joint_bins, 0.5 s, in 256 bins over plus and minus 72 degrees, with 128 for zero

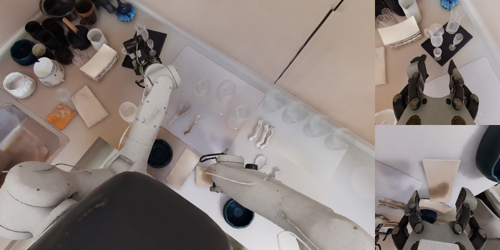R joints 32 -82 -53 -110 162 19 -33, 309 -70 42, 3 1 -100, -85 -52 -3, 94. L joints 59 -105 -104 -90 130 48 -68, 495 418 121, 31 70 -64, 91 -41 0, 49. Camera 202 -4 955, 21 15 -97, 59 -81 0

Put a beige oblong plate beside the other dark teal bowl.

117 129 128 132 120 124 125 126 128 128 128 128 128 128 128 102
